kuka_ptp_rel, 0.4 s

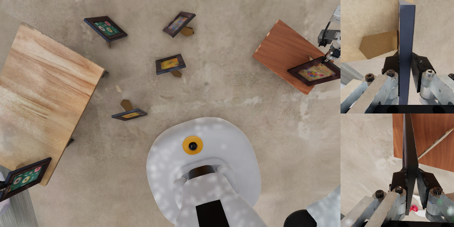R joints 36 38 -128 48 50 -23 -75, 307 -619 289, -49 1 -87, 59 -73 -34, 13. L joints 95 33 -3 -57 -62 -5 76, 257 711 463, -24 -10 -97, -72 -65 24, 13. Camera 467 -19 1162, -20 8 -98, -31 -95 -1

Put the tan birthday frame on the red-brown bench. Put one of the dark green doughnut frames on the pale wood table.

R: PTP_REL {A1 0.26, A2 0.00, A3 -0.25, A4 -0.12, A5 0.34, A6 -0.10, A7 0.06}
R: GRIP(46.3)
L: PTP_REL {A1 3.16, A2 -0.36, A3 -2.47, A4 3.18, A5 -0.42, A6 -0.88, A7 1.31}
L: GRIP(46.0)
